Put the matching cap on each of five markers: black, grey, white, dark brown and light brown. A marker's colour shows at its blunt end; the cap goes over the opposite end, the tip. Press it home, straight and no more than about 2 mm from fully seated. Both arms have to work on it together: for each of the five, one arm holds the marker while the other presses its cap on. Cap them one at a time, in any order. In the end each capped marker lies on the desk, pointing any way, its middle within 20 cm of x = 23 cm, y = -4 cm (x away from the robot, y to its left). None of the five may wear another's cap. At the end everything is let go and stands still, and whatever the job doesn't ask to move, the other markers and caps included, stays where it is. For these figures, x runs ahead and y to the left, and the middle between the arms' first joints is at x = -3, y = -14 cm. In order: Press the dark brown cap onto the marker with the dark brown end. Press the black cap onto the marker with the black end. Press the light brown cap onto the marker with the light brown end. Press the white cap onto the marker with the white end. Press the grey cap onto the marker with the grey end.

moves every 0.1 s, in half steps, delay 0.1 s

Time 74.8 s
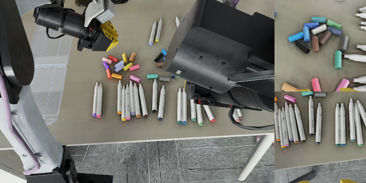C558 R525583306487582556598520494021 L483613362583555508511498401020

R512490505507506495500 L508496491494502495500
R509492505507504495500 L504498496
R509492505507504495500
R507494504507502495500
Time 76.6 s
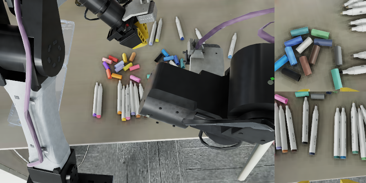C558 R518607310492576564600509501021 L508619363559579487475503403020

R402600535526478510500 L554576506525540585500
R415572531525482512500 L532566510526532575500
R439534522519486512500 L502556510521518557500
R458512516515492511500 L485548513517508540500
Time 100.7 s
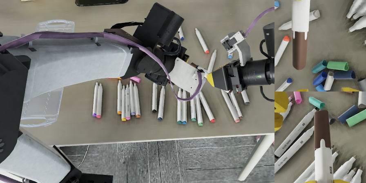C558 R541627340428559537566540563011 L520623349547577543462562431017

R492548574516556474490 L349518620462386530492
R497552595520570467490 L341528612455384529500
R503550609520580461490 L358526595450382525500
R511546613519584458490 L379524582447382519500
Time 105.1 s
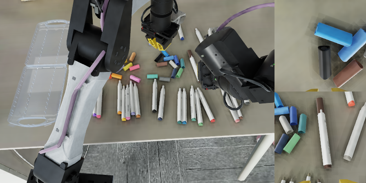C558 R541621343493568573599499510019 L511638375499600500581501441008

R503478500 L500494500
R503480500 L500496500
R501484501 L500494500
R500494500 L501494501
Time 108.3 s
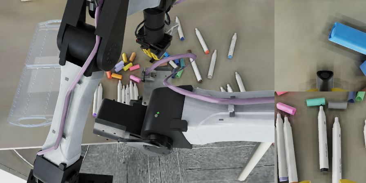C558 R506623320504567574600501494019 L504648374501600502582500442008

L456526489496504504500
L464526489496504504500
L470526491495504506500
L476526491495502506500
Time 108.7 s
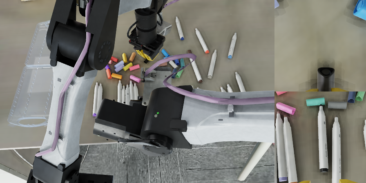C558 R506623320504567574600501494019 L501648374502600502581500442008

L478526491495502506500
L480514490495502506500
L480502490495502506500
L481496491495502506523
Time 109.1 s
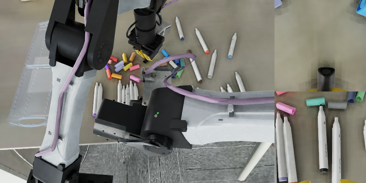C558 R506623320504567574600501494019 L501648374501600502581500442008

L486488492495502506523
L500490500496502504514
L512492508
L510508507
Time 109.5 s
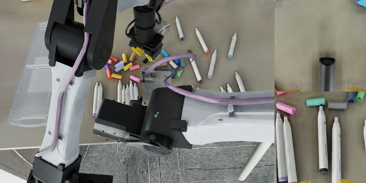C558 R506623320504567574600501494019 L501643375501600503581501442031

L504530498493500505500
L497552489490500507500
L497562489490500507500
L497564489490502507500
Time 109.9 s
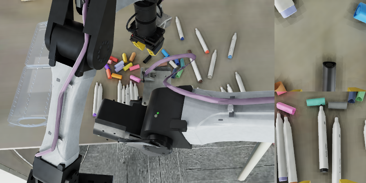C558 R506623320504567574600501494019 L502643376502600504582501442031

L497564489490502507500
L497560486489502506500
L497556486489502506500
L497554486489502506500
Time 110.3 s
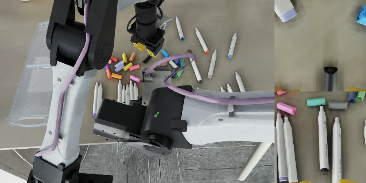C558 R506623320504567574600501494019 L502644377502600504582501442031

L495554485489502506500
L497554486489502506500
L497546486492502506500
L498528490
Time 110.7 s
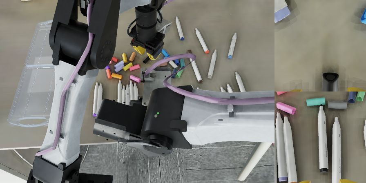C558 R506623320504567574600501494019 L501650375499600500581500442031

L500506497
hold
hold
R499504513500500500487 L501500499500500500469
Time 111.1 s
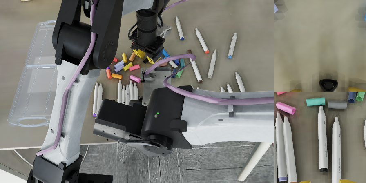C558 R506623320504567574600501494019 L501651375499600500581501442031

R500512524500500500487 L500502497500500500469
R501530555500500500494 L500502497500500500486
R504548585 L500500497499500499491
R504566620 L500488497497500500491
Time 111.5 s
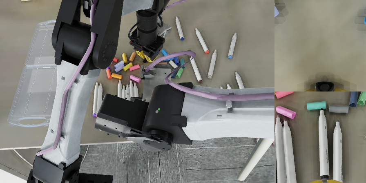C558 R507626326505566575600500493003 L502651375499600501581501442010

R497576636 L500474497497500500491
R488570622497494506500 L498442496
R479558603499490507500 L500412497
R470534562499488510500 L504390504
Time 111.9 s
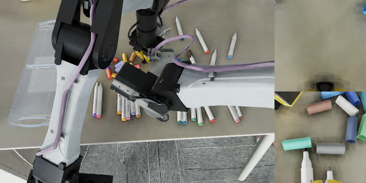C558 R513640349511566574599496489003 L501646374498600498581501442010

R463516531499488510500 L503380503
R462510506500490511500 L501390490500490494491
R467514494500492511500 L502400480495480490491
R471520487499494510500 L506404464491458481491
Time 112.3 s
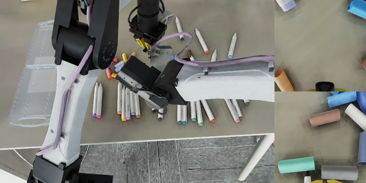C558 R511642351507566575600498492003 L502636374499600497583499445010

R477526481497494506500 L515396460490440472491
R479524481497496506500 L523380451491420459491
R482518487497496506500 L530374443491406451491
R484510491497498506500 L530380446494404451491
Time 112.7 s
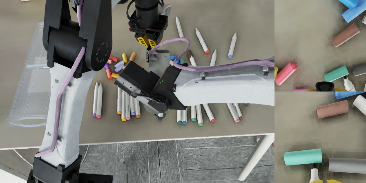C558 R510645349506566575600498493003 L505627366512599493595486471010

R484506494497498506500 L532388462499406450491
R484506494497498506500 L529410483504424457491
R486506495497498506500 L525428493506442464491
R486504495497498506500 L520446508507462474491
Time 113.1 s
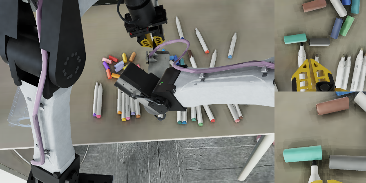C558 R509645349506566575600498493003 L507616358530595499595470509010

R487500496499498507500 L516458512508478483490
R490498499 L511460515508486488491
R494496500 L506462511507492490491
L503462508508494491491
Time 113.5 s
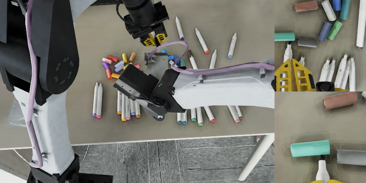C558 R508646348504567574600501494003 L508616359533594501593467517010

L503462508508496491491
L505464507510498493491
L505468507508500494491
L502480507506500497491
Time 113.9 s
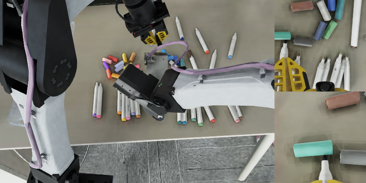C558 R508646348503567574600501494003 L509612359536593504592464517010

L500490506
hold
hold
hold
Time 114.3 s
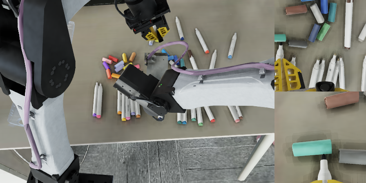C558 R508646348504567574600501494003 L510611360537593505591463517010

hold
R500496500
R499496501 L497504500
R500496500
R499496501
R499496501
R499496501
R499504501
R500512503
R500516503
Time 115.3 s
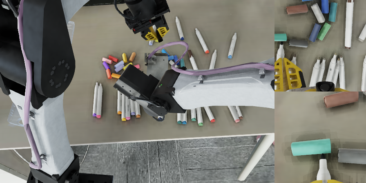C558 R508646348503567574600501494003 L509611360537593505591463517010

R501522501
R501520501
R501520501
R504518496
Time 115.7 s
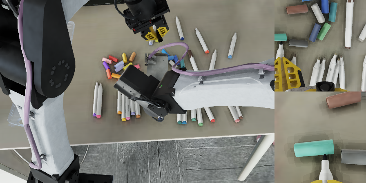C558 R507646349502566575600503494003 L509611360537593505591463517010

R505516491
R508516480
R511516467
R511516450497500494500
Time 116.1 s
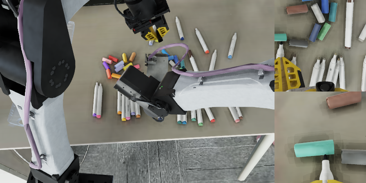C558 R507647348502565576600504494003 L509611360537593505591463517010

R509516437494500495500
R507516433494500495500
R511516432493500493500
R514516431493502493500
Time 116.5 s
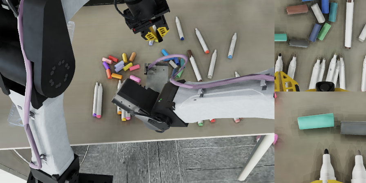C558 R506646338501565576600504495003 L509611360537593505591463517010

R514516434493502493500
R514516434493502493500
R515516433493502493500
R515516433494502492500
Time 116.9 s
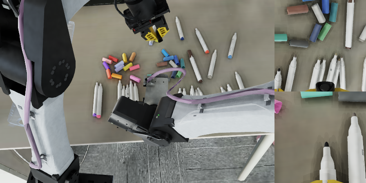C558 R506646330501565576600505494003 L509611360536593505591463517010

R518516433494502492500
R518516436493502490500
R519516438493502490500
R519516447493502490500
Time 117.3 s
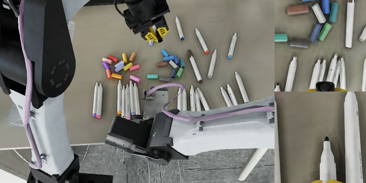C558 R505646322501565576600504495003 L509611360536593505591463517010

R518516454493502490500
R517516467491502492500
R516516477491500492500
R515508487491500492500
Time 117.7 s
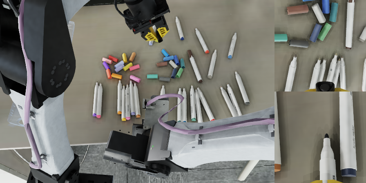C558 R505646317502564577600504494003 L509611360536593505591463517010

R517498491491500492500
R508498494491500492528
R497498497493500493528
R494506500496500496516
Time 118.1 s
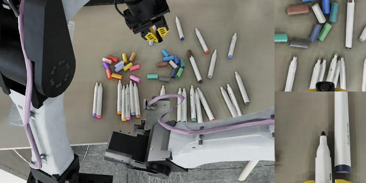C558 R506646317503566575600503494029 L509611360536593505591463517010

R494516500
R503530500497500494500
R506536500497500494500
R506536500497500492500
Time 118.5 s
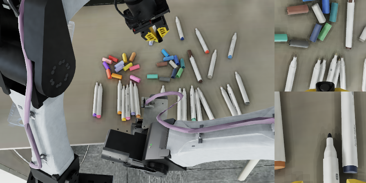C558 R504645317502566575600505494029 L509611360536593505591463517010

R508534500497500492500
R510532498497500492500
R510528498497500492500
R511528500497500492500
